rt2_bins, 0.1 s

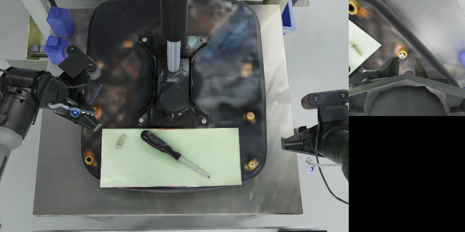R 234 -273 140, 43 4 -90, -9 100 1, 30. L 306 194 118, 19 -17 -97, 68 73 1, 22. Camera 27 3 919, 30 0 -95, -2 -100 0

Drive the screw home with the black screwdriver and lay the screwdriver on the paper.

0 129 136 129 128 130 135 142 127 132 129 128 127 135 184
